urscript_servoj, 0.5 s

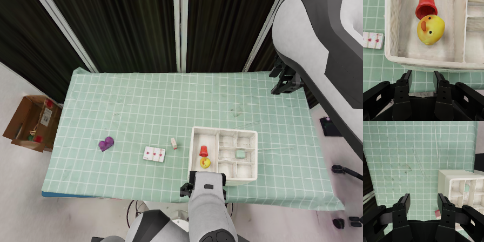R joints 0 -5 4 -107 1 102 48, 534 -205 409, 0 1 -100, -100 -2 0, 46. L joints 2 -41 -69 -163 -38 151 -77, 271 -43 175, 39 1 -92, 2 -100 0, 36. Camera 218 20 842, 38 3 -93, 10 -100 1
servoj([-0.0001, -0.0864, 0.0784, -1.8590, 0.0107, 1.7716, 0.8453]) # right
rq_move(117) # right
servoj([0.0383, -0.7165, -1.2025, -2.8460, -0.6670, 2.6414, -1.3473]) # left
rq_move(147) # left

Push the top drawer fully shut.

rq_move(249) # right
servoj([-0.0716, -0.7695, -1.1507, -2.8762, -0.6687, 2.5862, -1.3278]) # left
rq_move(29) # left
